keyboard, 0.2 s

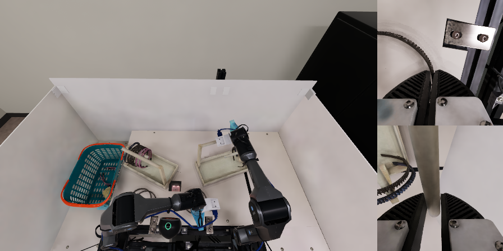R 260 682 488, 25 78 57, -28 -50 82, 17. L 52 884 155, 8 100 -3, 13 -4 -99, 3. Camera 923, 1 77 64, 100 -1 0

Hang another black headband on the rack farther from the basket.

R> x17 L> d1 r2 x3
